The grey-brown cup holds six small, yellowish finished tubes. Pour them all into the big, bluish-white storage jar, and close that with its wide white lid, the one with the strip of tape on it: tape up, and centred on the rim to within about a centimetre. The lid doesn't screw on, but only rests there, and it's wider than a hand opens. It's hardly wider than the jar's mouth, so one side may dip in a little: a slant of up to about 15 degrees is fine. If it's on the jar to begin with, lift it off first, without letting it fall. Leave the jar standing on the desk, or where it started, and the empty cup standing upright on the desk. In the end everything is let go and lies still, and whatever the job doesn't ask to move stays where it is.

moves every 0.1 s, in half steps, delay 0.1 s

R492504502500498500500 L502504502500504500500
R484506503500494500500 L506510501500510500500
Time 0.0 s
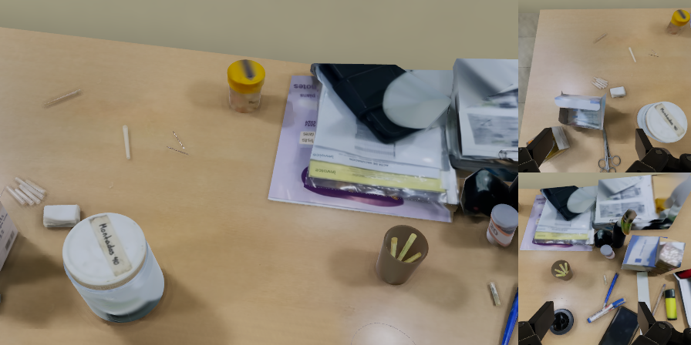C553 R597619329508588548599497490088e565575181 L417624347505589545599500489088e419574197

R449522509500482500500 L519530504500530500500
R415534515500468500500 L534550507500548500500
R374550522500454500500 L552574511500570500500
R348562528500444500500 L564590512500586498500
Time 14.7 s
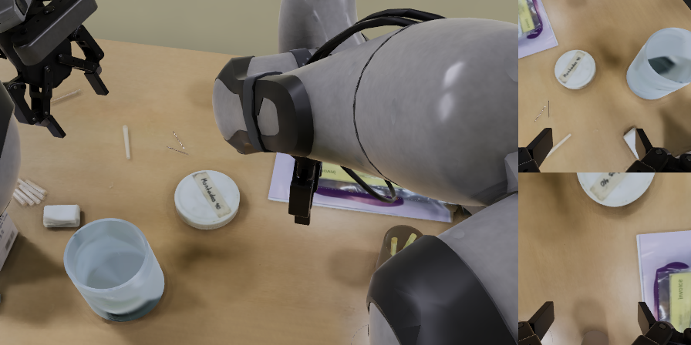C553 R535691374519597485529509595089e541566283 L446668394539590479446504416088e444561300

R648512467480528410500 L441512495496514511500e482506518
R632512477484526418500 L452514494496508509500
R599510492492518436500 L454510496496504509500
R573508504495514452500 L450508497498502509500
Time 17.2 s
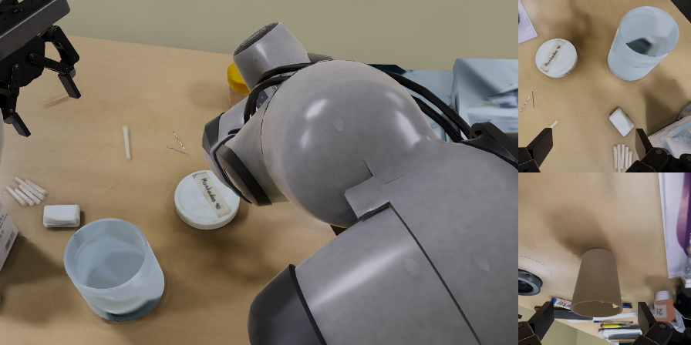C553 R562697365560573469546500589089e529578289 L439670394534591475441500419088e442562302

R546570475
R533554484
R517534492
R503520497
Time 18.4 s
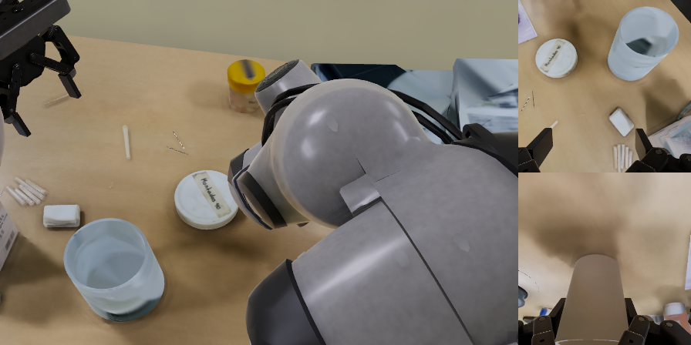C553 R568705362561573468546500589063e529580290 L439670394534591475441500419088e442562302

R498510498
R498510498
R498510498
R498510498
R498510498
R498510498
R498510498
R498510498
R498510498
R498510498
R498510498
R498510498
R498510498
R498510498
R498510498
R498510498
R498510498
R498502498
R498494498
R498458498
R495420497
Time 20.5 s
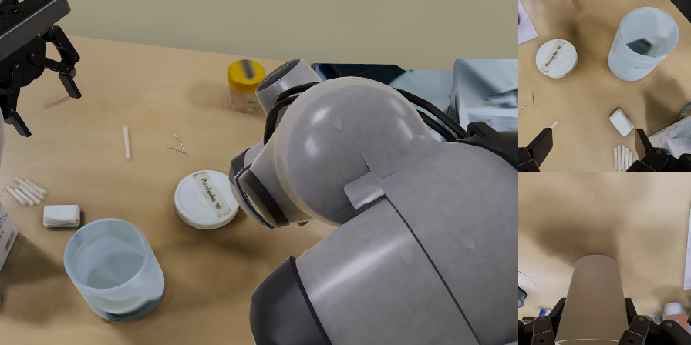C553 R569704362561573469546500589063e530578290 L439670394534591475441500419088e442562302

R473372490498500511490
R452330480495500515490
R407322467490500529490
R366328460486496540490
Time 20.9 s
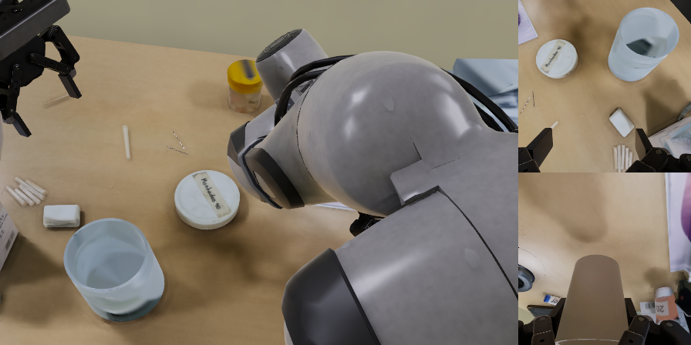C553 R563688364557577470546501589063e536570285 L439669394534591475441500419088e441562302

R331372451482490549490
R308414446479488554490
R299454444476488557490
R302478446475486555490
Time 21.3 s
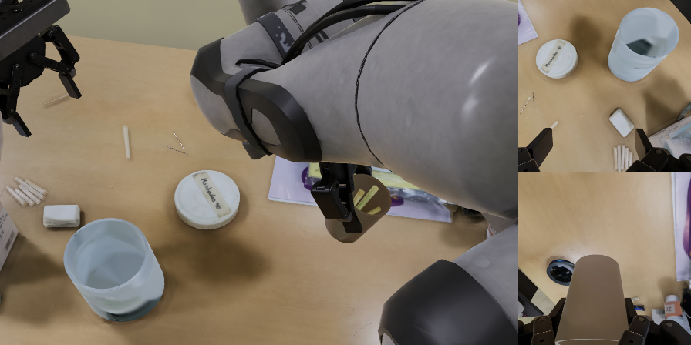C553 R537672360537587469540515590063e543562278 L439669394534591475441500419088e441562302

R305490451473486555490
R310490456474486557490
R311488460474486557490
R310488464476486557490
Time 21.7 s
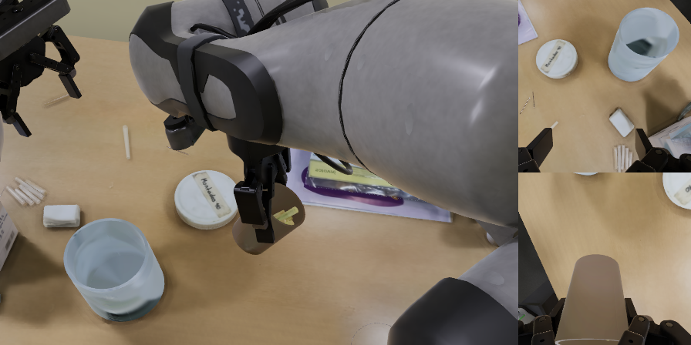C553 R508671353514592463529532590063e543562278 L439669394534591475441500419088e442562302

R308490467476484557490
R306492465476484557490
R306494467478482556490
R309494469478482556490
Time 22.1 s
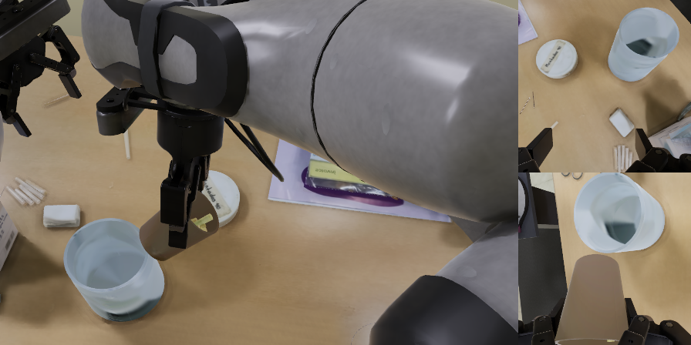C553 R480668348490589456514545588063e540564281 L439669394534591475441500419088e442562302

R326514473481482551490
R341534478482484547490
R384548485485486536490
R417554494490490527490
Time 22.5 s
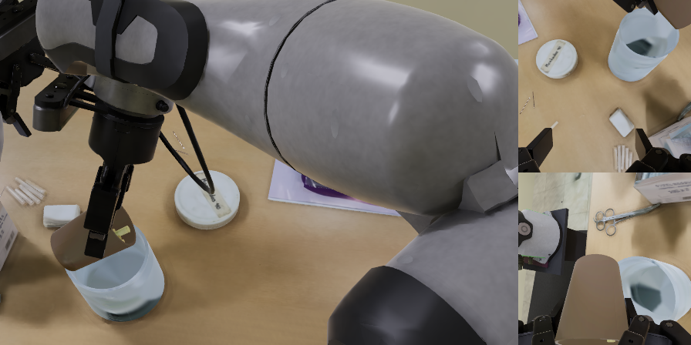C553 R457670344473581448498553585063e537570285 L439669394534591475441500419088e442562302

R449540499494492518490
R467522501497494513490
R476508501498494509490
R477502499498494509490
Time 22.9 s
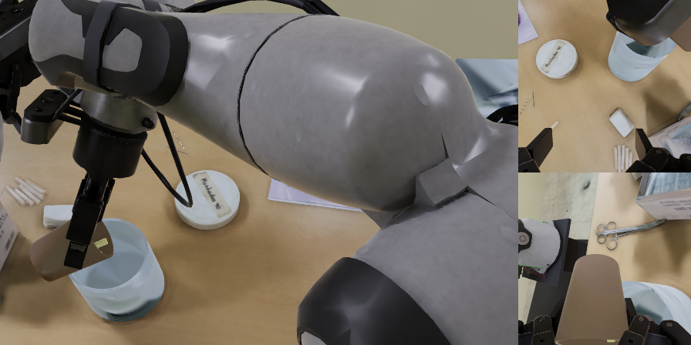C553 R454674344471579447495554584063e534574288 L439669394534591475441500419088e442562302

R479504497498494509490
R480506494497494507490
R484510493497494505490
R490508494497496503490
